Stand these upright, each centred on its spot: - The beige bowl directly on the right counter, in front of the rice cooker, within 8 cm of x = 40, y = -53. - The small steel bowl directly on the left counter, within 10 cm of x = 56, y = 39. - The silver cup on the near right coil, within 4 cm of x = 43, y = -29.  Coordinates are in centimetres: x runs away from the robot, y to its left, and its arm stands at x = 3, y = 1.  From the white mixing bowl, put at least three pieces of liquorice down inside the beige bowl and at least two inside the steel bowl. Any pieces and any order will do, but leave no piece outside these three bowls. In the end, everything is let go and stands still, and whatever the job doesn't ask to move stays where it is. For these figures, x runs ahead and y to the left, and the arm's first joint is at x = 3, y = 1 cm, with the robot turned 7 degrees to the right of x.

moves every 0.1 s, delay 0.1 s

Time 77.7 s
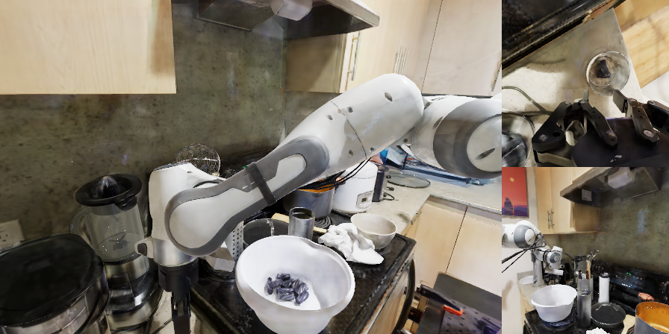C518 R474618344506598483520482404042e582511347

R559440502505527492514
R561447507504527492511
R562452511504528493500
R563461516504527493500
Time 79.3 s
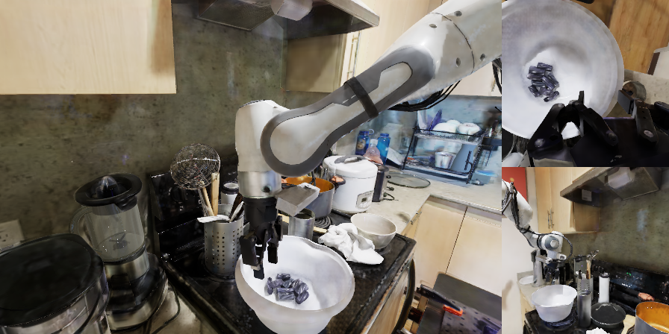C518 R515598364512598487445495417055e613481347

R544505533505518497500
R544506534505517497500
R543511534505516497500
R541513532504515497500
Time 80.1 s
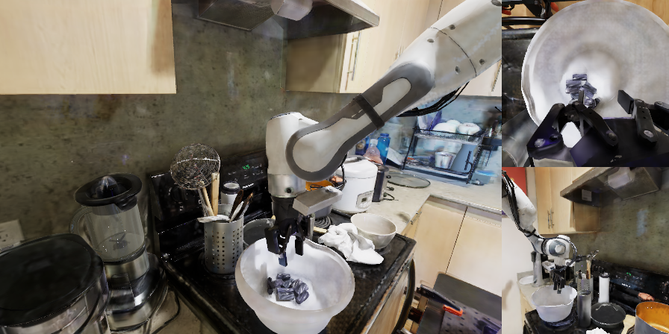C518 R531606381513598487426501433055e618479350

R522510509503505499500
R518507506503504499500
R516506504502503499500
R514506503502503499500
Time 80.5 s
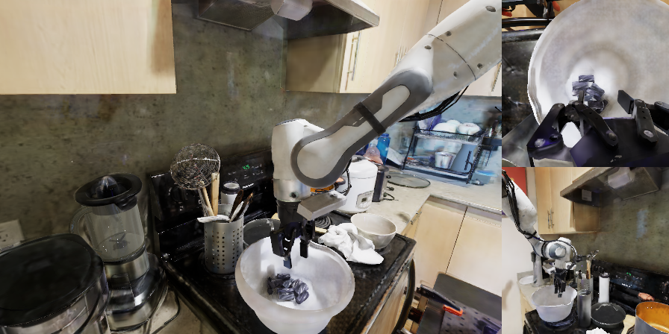C518 R534609383513598488424502435055e618479351

R513508502502502499500
R513509502502502499500
R512511502502502499500
R511510502
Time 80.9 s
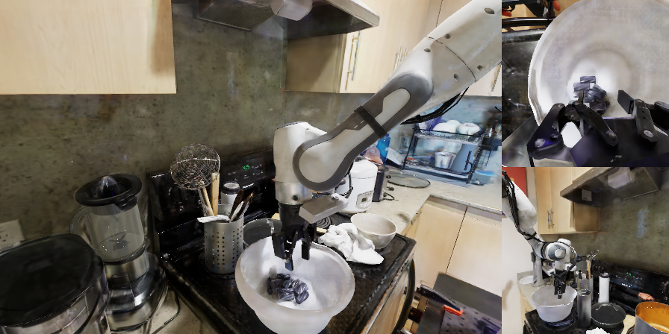C518 R535611383513598488424502435055e618479351

R510507502
R509504502
R509502501
R509502501
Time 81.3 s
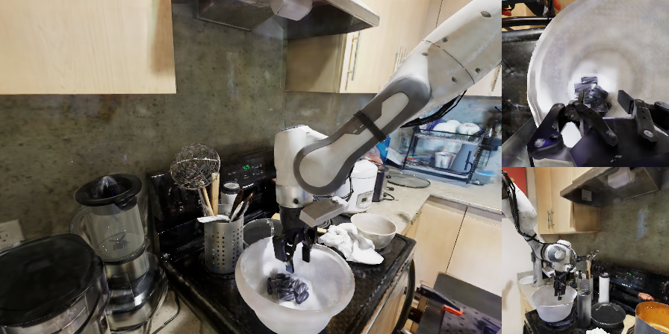C518 R535613383513598488424503435055e617480351

R509502501
R509502501
R509502501
R509502501
R508501501
R507499502
R505497502
R503496501
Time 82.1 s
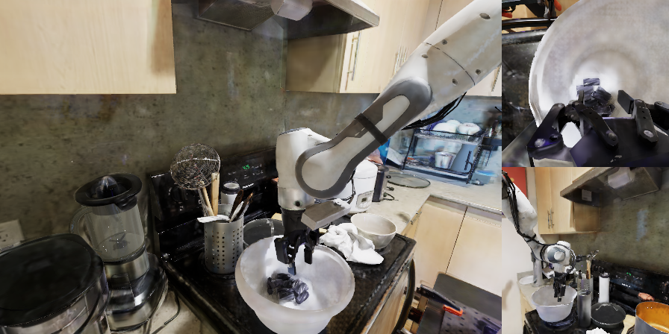C518 R537614383514598489423504436055e617479351

R502496500
R502496500
R502496500
R502497500
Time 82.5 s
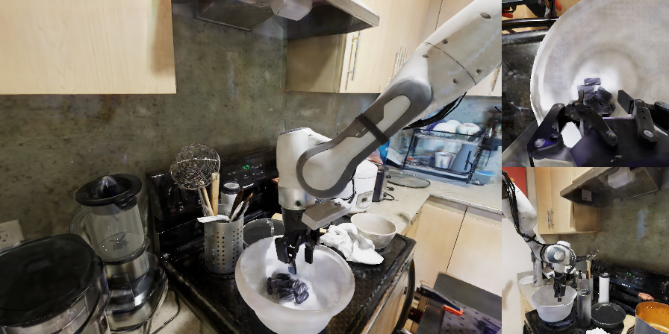C518 R537614383514598489423504436055e618479351

R501497500
R501498499
R501498499
hold
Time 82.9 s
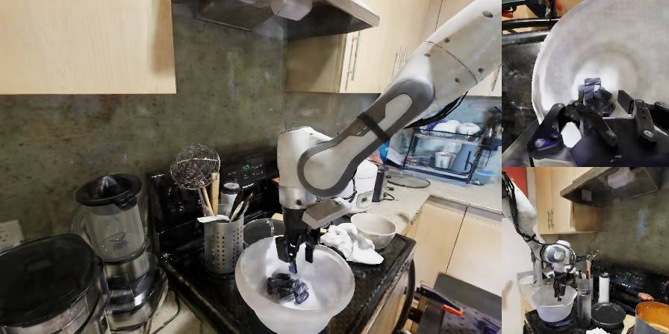C518 R537613383514598489423504436055e618479351

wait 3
R501509498
R502519497
R504533496
R503542495
R501539494
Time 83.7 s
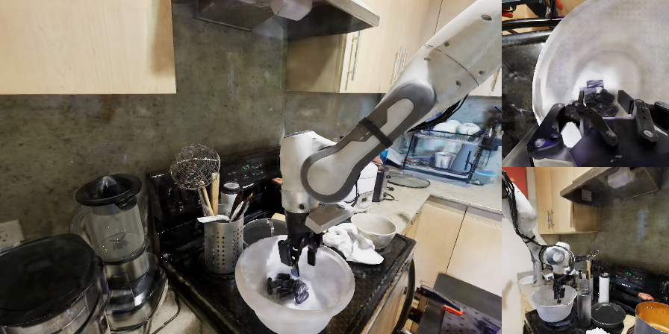C518 R540618383514599490423505437055e617480351

R499538494
R496533494
R496530495
R495524495497500501500
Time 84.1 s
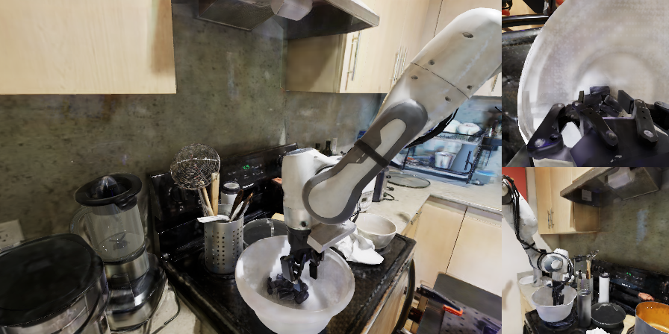C518 R541627382515599492423506437055e612482351

R495521496497500501500
R495518496497499501500
R496517497497499501500
R496517497497499501500
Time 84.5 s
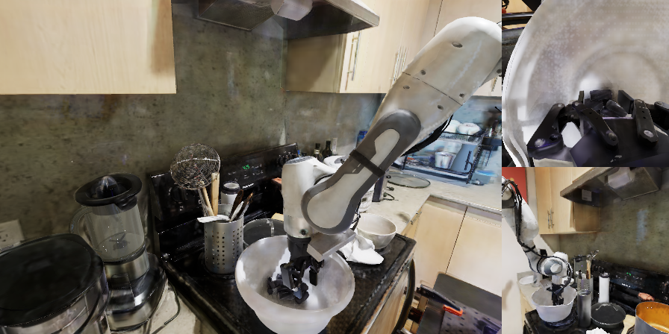C518 R541631382515598492423507437055e609484351

R496517497497500502500
R496518496497500502500
R496516496497500501500
R496514496497500501500
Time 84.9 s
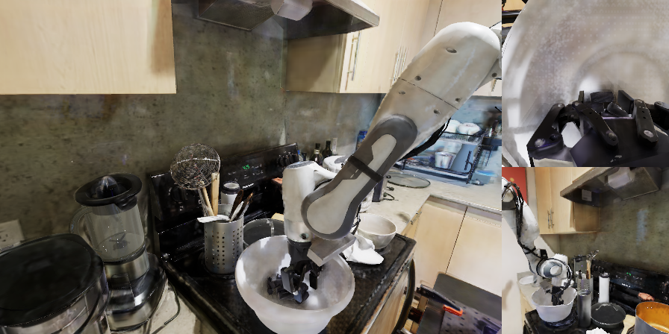C518 R542634381515599492423506437055e608485352

R495511497497500501500
R494509498497500501500
R494508498497499501500
R494508498497499501500
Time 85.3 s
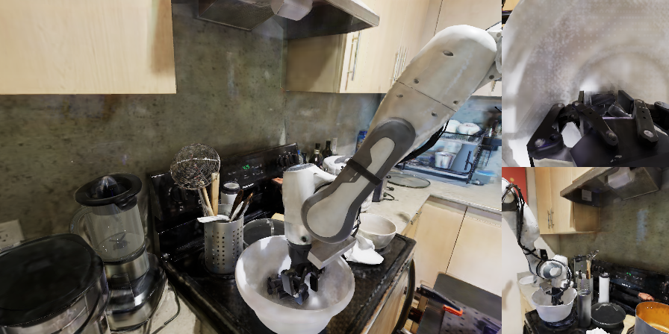C518 R542634381515598492423506437055e607485352

R494508498497499501500
R494508498497500501500
R494508498497500501500
R494507499
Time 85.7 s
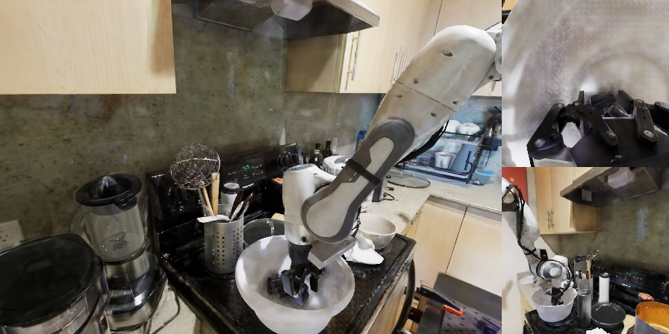C518 R542635381515598491423506437055e607485352

R494505499
R493505499
R494504500
R495504500
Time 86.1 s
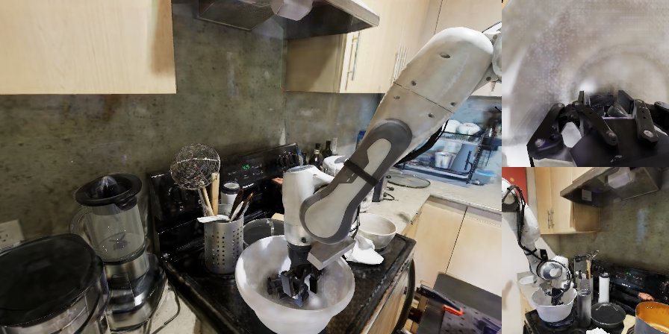C518 R542636381515598490423505437055e607486352

R496503500
R496503500
R496503499
R496503499
R496503499
R496503500
R496503500
R497502500
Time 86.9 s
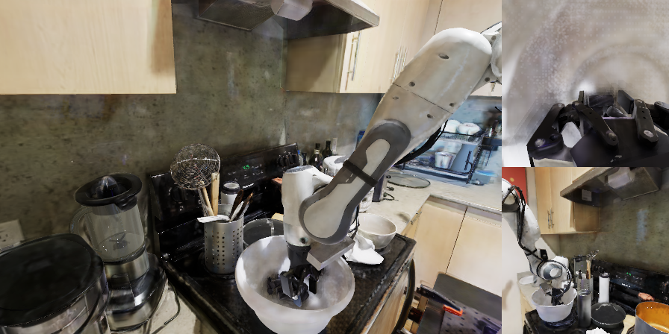C518 R541636381514598490423505437055e606486352

R497502500
R498502500
R498502500
R498502500
R498502500
R498501500
R498501500
R498501500
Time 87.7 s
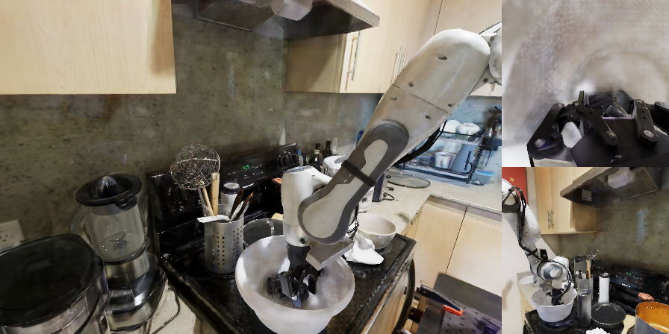C518 R541636381514598489423504437055e606486352

hold
hold
R499500500500500500460
R499500500500500500460
R500500500500500500460
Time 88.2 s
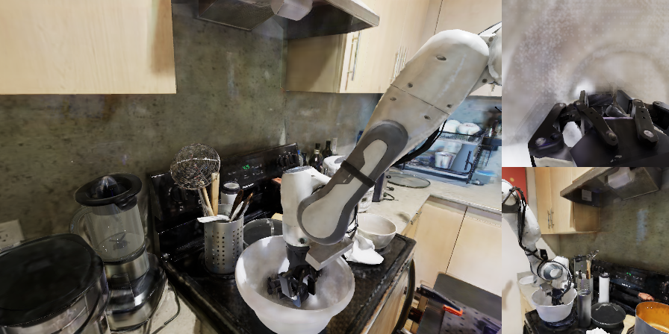C518 R541636381514598489423504437043e606486353

R500500500500500500460
R500501500500500500461
R500501500500500500461
R500501500500500500461
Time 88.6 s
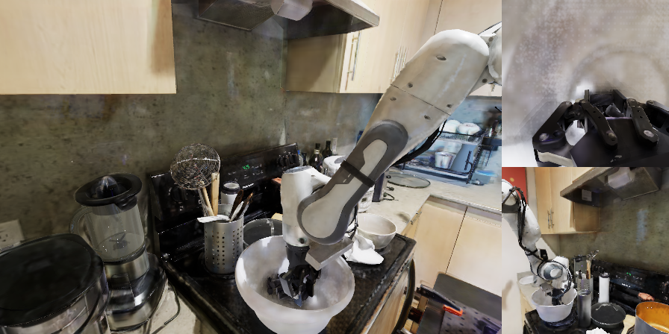C518 R541636381514598489423504437039e606486352

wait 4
R499493498
R498485497
R496471494
R495457491
R496447488
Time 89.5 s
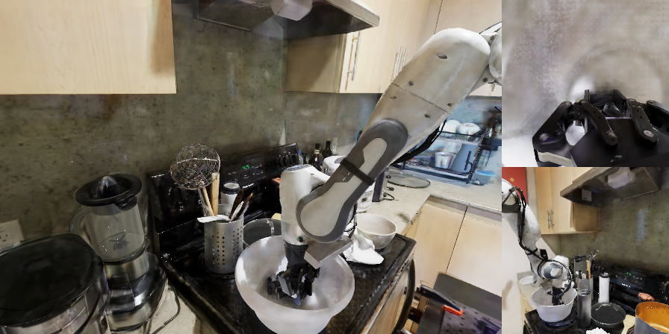C518 R538633380513599489423503436039e608485352

R499441487
R502445489
R505451491
R508465495502500497490
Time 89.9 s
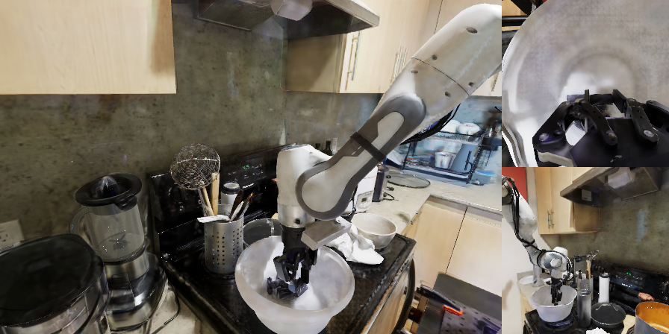C518 R535619377511599487423501436039e614481351

R510478498502500497490
R510487500502501497490
R511492500502501497490
R511493501502501497490
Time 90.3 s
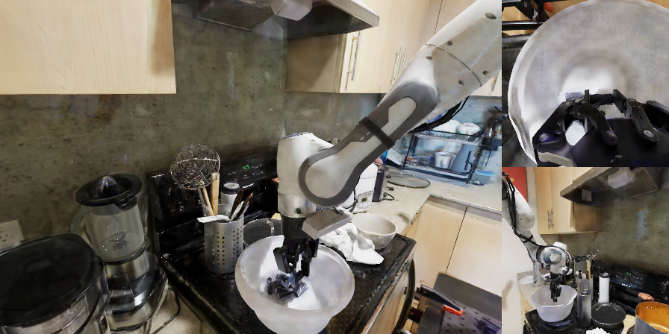C518 R535615376511599487423501436039e619479350

R511493501502501497490
R511493500502501497490
R511493500502501497490
R511493501502501497490
R511493501502501497490
R511493500502501497490
R511493500502501497490
R511493501502501497490
R515484505503501497490
R519476510503501497490
R527463518503502498490
R533452525503503499490
R543447533503504500490
R552446538503505501490
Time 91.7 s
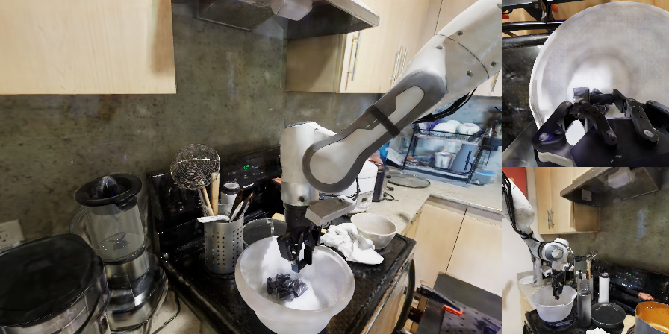C518 R540605385510599489422501438039e627476350

R556457537502505501490
R556469534502504501490
R553479530502502500490
R541487518
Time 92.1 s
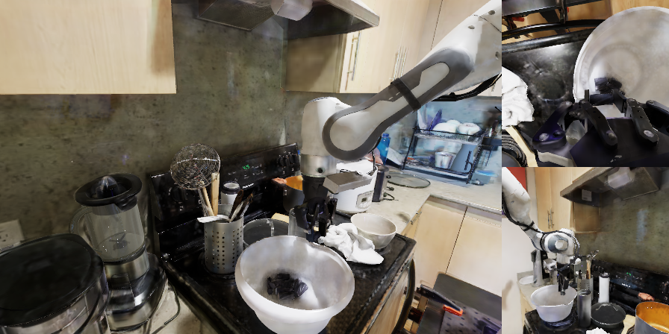C518 R550596396507599489419499442039e637473351

R539493517502501500490
R540497520
R545499526502502501490
R536498521
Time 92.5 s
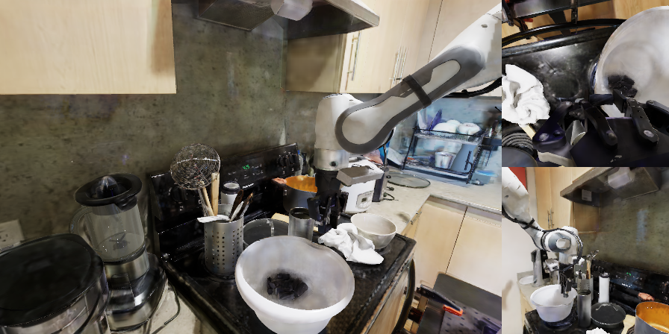C518 R559596402506599489417499444039e643472351

R536500522503501502490
R537501522503501502490
R541503526503502502490
R534502519503501501490
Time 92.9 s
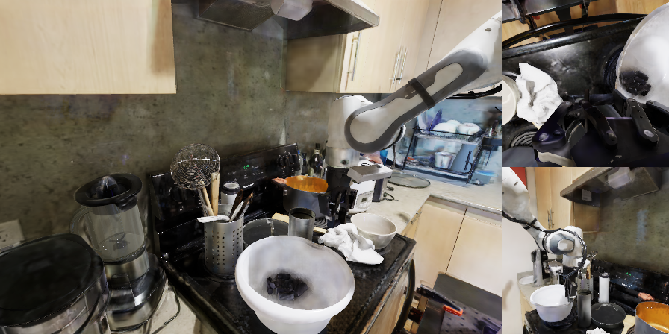C518 R568597410503599490416498446039e647472351

R534502520503501502490
R535503522503501502490
R539504526503502502490
R532502519502501502490
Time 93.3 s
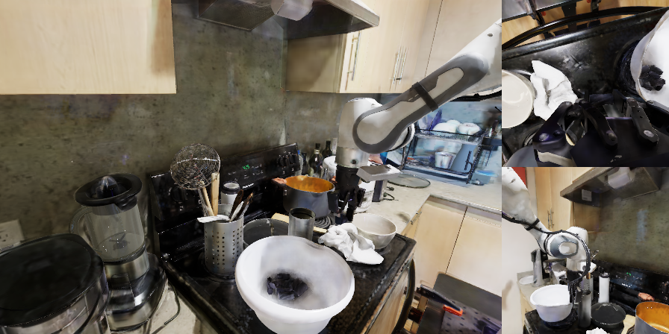C518 R576599418501600492414496449039e649472352

R533502519502501502490
R533503520502501502490
R538504524503502502490
R531503518
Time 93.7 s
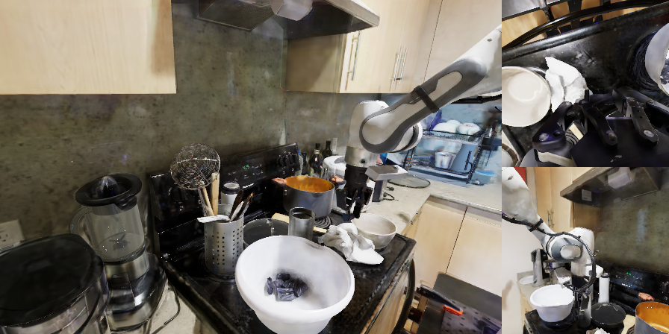C518 R586600427498600493413495451039e651472352

R531504519502501501490
R532505521502501502490
R536507525502502502490
R529507519
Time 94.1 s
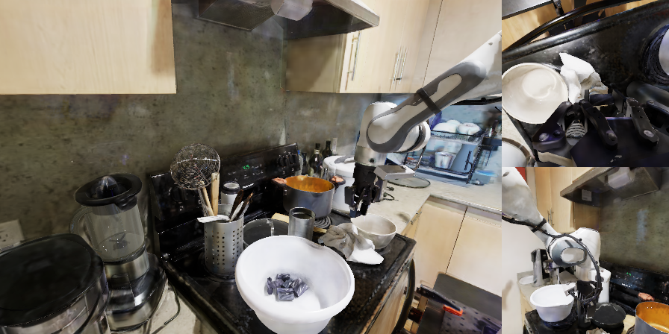C518 R595601435495600495412494453039e652473354

R528511519
R526515520501501502490
R529518525501502502490
R523515520
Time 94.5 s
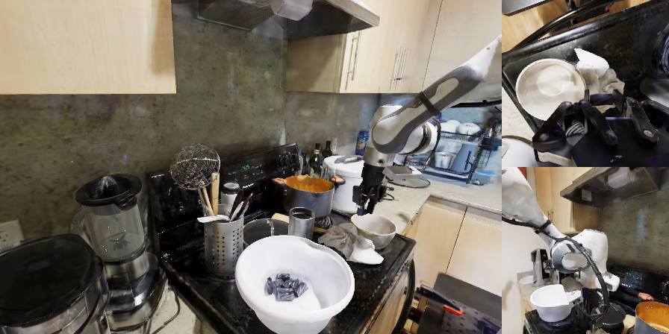C518 R602604441493600497411492455039e651473355

R522520520500502501490
R519525522
R521530524500502501490
R522537525
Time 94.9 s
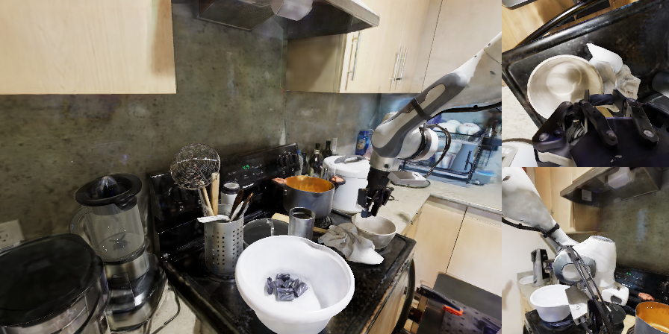C518 R609611447489599497410489457039e644475361

R521540524501502499490
R517536520
R512534517
R507530513
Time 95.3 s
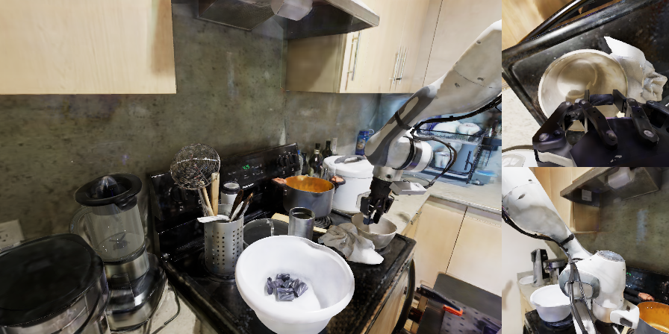C518 R614621452490599498409490459039e636478367

R505525511500500500490
R503518509
R502515507
R501512505
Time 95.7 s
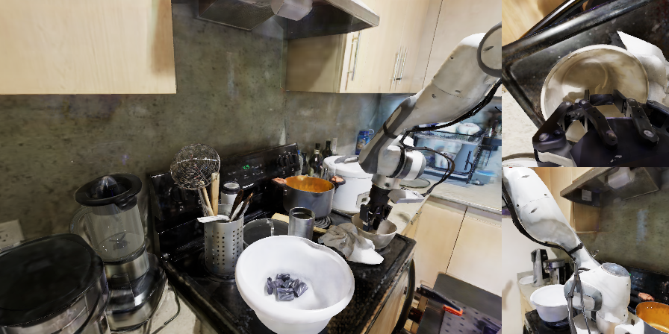C518 R616628454490599498409490459039e629481373

R500510504
R500509503
R499506503
R499506502
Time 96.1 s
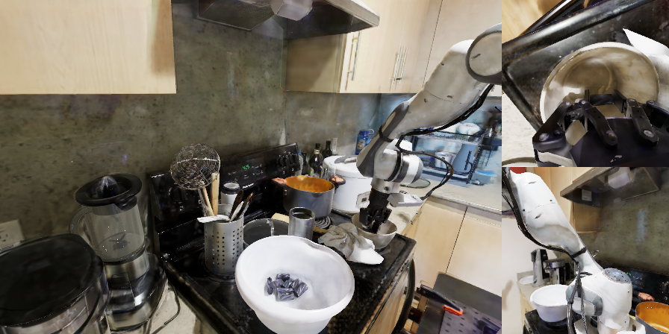C518 R616632454490599497409490459039e627483375

R499507502
R499506502
R499505502
R499502502501500500516
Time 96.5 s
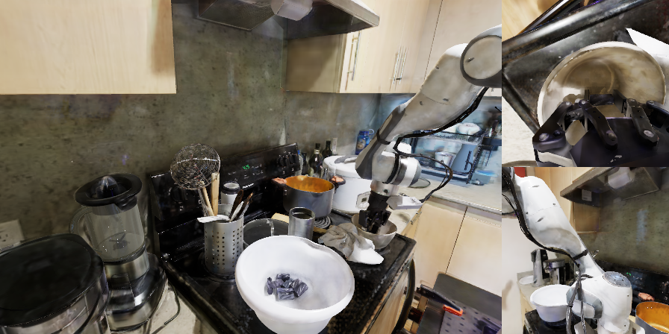C518 R616634454490599497409490459039e626484376

R499500502501500500516
R499498502501500500516
R499498502501500500510
R499498502
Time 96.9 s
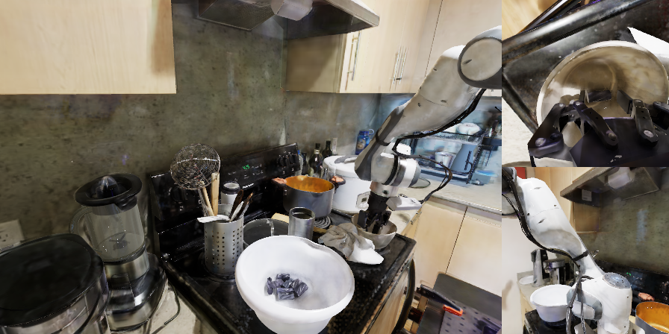C518 R616634454490599498409490459055e625485377

R499498501
R499498501
R499498501
R499498501
R499498501
R499498500
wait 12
R499488498
R500478497
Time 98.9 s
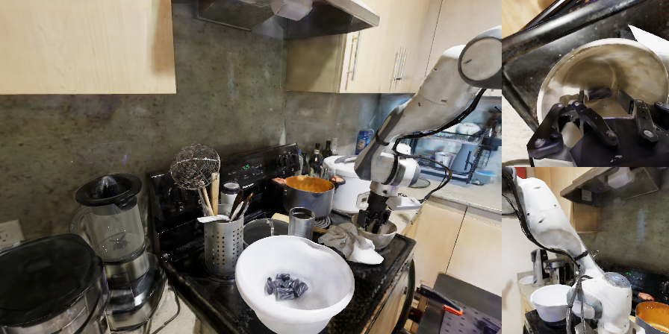C518 R615633455490599499409490459055e626484376

R496464490499501500500
R492453482498503500500
R482446468498505500500
R474443458497506500500
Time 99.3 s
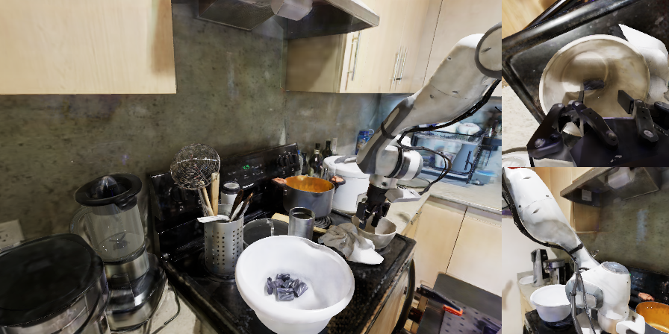C518 R613623455492600501409493460055e633479369

R470453453497507500500
R470463453497507501500
R473472455498507500500
R484484467498505500500
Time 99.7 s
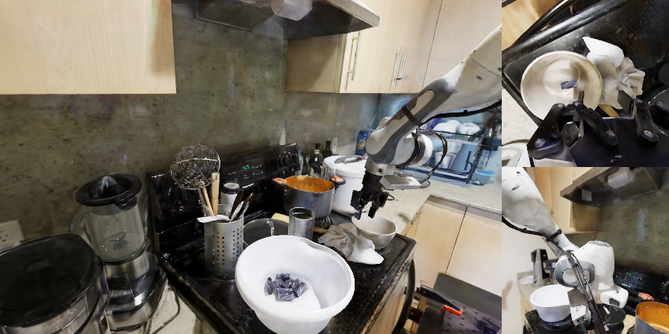C518 R602610444491600501407492465055e645474359

R483488469498505499500
R480491469498506498500
R475491466498506497500
R481493472498505497500
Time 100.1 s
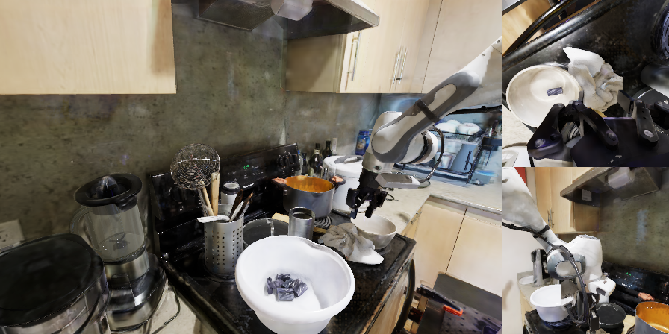C518 R592606435490600501405491470055e652473354

R481494472498505497500
R480494471498506496500
R476494467498507496500
R483495474498505496500
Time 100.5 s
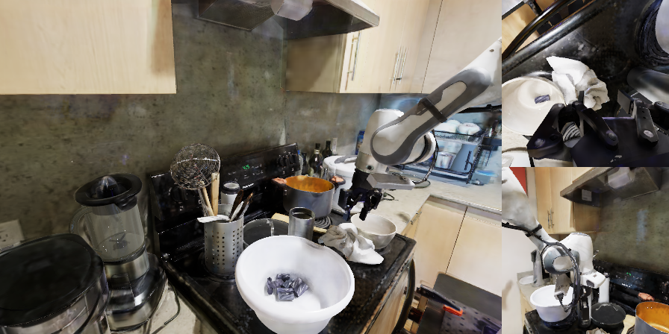C518 R583604427491600501404492475055e653472352

R482495474498505496500
R482495473498506496500
R477494469498507495500
R484496476498505496500
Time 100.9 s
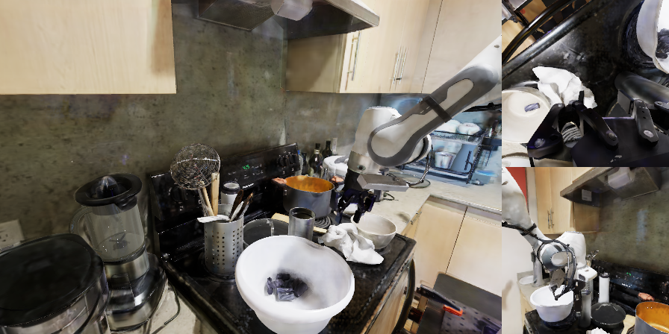C518 R575602419492600500402492480055e652472350

R482495476499506495500
R480494476499506495500
R475493472499507495500
R481494479499505495500
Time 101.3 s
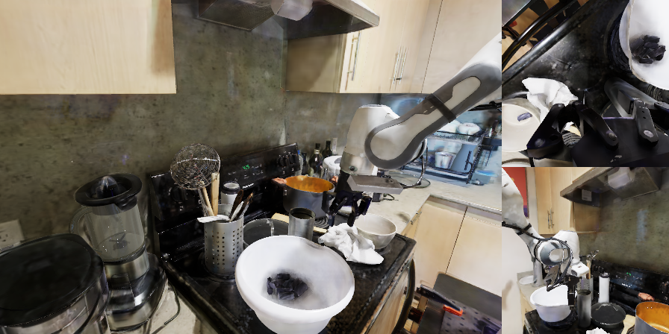C518 R567600411492600500401493485055e651472349

R480495479499506495500
R478496479499506495500
R473496475499507495500
R480499481499505495500
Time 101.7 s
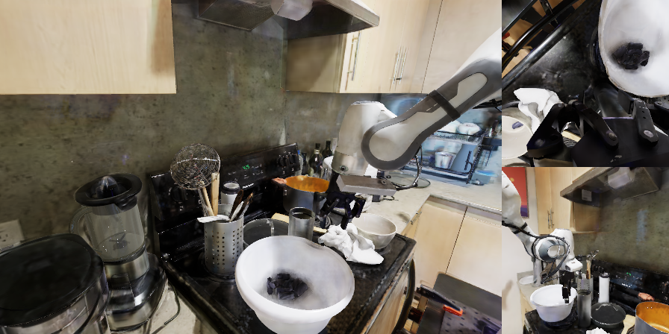C518 R559597404493600501401493489055e650472347

R478501481499506494500
R475504480499506494500
R469505477499507494500
R476507483499505494500
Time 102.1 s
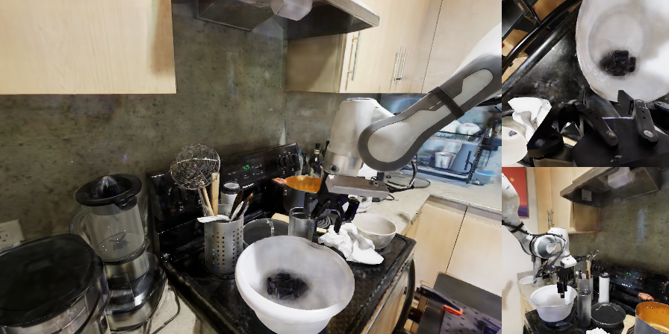C518 R551596396493600501400493494055e647472347

R474510482499505494500
R472513481498506494500
R467515477498506494500
R464520475498506494500
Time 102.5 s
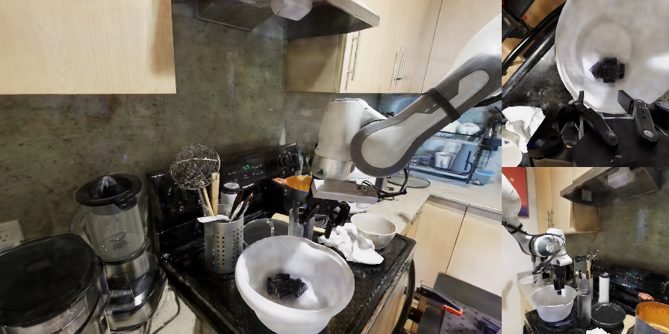C518 R544597391495600501400495497055e642472347

R464524476498506494500
R467525480498506494500
R472527485498505495500
R477527489499504496500
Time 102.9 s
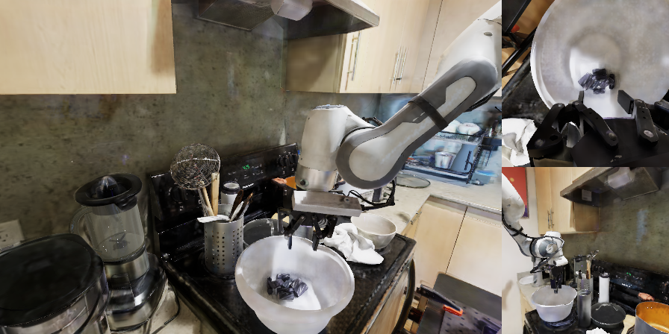C518 R534601383497600501400497500055e633474348

R481525492499504497500
R484523494499503497500
R488518496499503497500
R492517498499502498500
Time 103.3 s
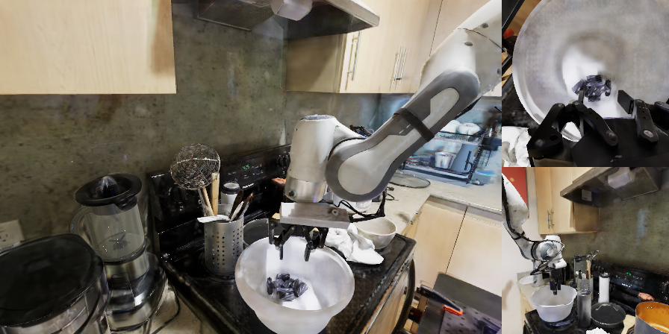C518 R530606381498600501400498502055e627476349

R494517500499502498500
R496518500499502498500
R496519499499502498500
R496519499499502498500
